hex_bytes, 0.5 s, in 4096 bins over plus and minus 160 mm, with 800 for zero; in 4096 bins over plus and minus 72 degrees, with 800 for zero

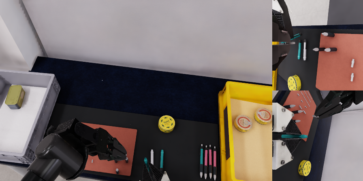R 42 905 261, -31 32 90, 94 0 33, 10. L -46 856 289, 61 79 -4, 4 2 100, 6. Camera 1001, 0 83 55, 100 0 0

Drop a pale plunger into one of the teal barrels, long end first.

7EC74B82181B8627F0FFF6D07968F781D660587FFF
